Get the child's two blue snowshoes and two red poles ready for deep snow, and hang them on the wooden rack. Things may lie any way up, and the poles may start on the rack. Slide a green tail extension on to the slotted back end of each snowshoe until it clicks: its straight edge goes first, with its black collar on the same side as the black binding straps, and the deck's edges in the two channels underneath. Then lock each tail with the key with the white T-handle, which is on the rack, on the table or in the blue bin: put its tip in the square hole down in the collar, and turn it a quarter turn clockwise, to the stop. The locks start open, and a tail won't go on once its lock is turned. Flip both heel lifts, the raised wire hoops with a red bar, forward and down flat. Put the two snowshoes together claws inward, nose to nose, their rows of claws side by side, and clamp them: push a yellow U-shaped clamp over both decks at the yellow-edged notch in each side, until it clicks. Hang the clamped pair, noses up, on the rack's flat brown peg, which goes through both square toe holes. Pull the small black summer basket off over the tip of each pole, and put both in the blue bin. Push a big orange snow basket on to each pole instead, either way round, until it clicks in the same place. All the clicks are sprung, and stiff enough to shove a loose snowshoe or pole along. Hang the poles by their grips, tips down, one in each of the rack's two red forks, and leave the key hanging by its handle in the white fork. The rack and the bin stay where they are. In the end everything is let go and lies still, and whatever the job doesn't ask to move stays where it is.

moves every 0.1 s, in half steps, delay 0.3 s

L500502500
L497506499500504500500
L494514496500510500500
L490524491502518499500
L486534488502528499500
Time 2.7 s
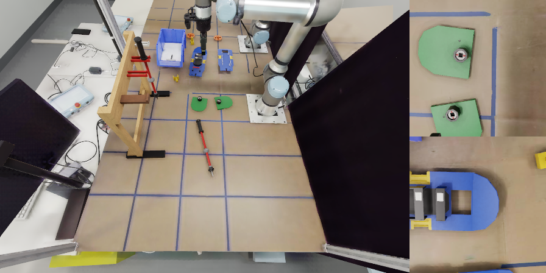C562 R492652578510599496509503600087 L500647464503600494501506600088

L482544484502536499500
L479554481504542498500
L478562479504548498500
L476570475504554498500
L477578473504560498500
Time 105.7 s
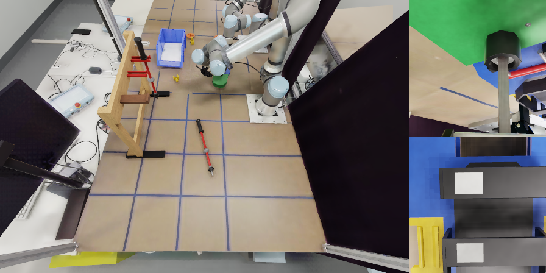C562 R540714526499600499598501478067 L535693496557562555431499572072

L501500497501566502490
L501500497501568502490
L501502497500568500490
L501502497500568500490
L499502498500568500490
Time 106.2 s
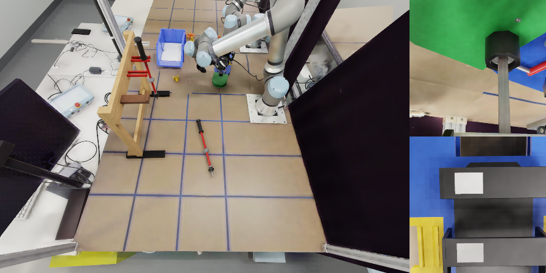C562 R540714526499600499598501478067 L535692495572562532460499592072

L499500498500568500490
L498500496501568502490
L498500496501568502490
L498500496501566502490
L499500498500566500490
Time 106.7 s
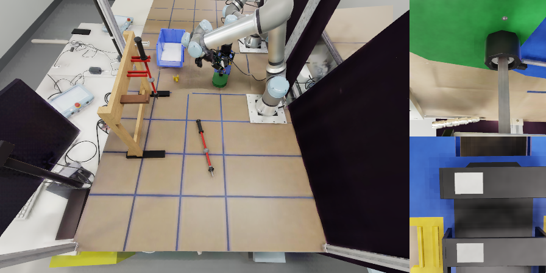C562 R540714526499600499598501478067 L536693495578562505494498600072

L499500498500558500490
L497500499500550500490
L497500499500534500490
L498500501500522500490
L500502500500512500490
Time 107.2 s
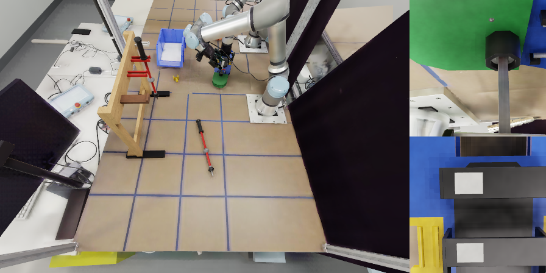C562 R540714526499600499598501478067 L535693494575563479528498596072

L500502500500506500490
L500502500500494500490
L501502502500484500490
L501502502500476500490
L501500502500470500490
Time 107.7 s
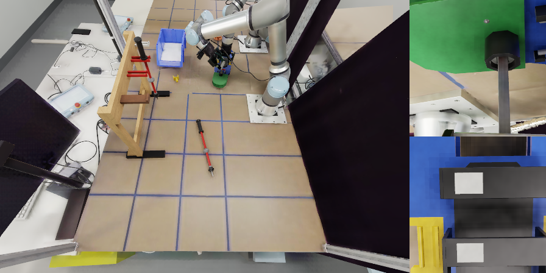C562 R540714526499600499598501478067 L535693494572563471539498592072

L500500500500476500490
L500498500500482500490
L500486500500490500490
L500474500500494500490
L499464498
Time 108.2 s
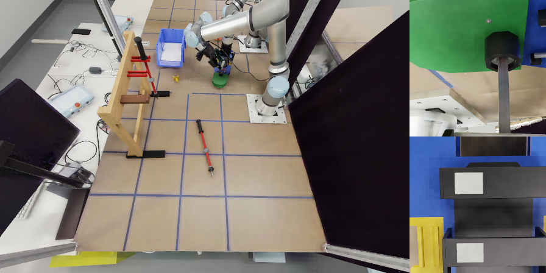C562 R540714526499600499598501478067 L535693494575563479529498596072

L499456498
L499452498
L499450498
L499462498
L497472499
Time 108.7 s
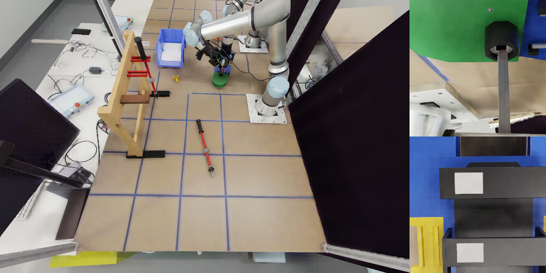C562 R540714526499600499598501478067 L535689494575563481526498597072

L497484499
L498490501
L500494500
hold
hold
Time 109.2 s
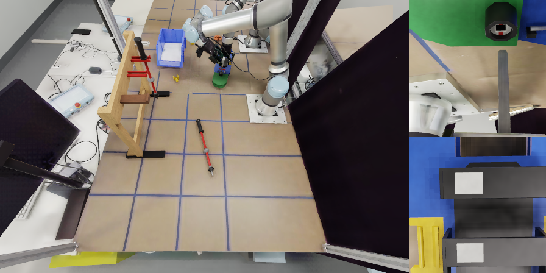C562 R540714526499600499598501478067 L535684494576563481526498597072

hold
hold
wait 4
R503502501502500499514
R503502501502500499512
R503502501502500499512
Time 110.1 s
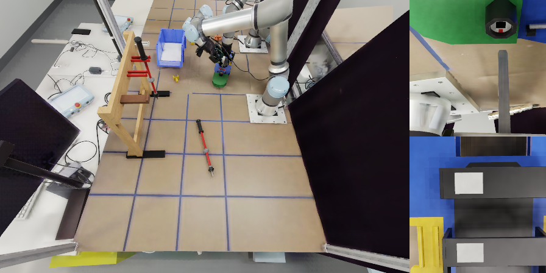C562 R540714526499600499598501478067 L535683494575563481526498597072

R503502501501500497512
R503502501501500497511
hold
hold
hold
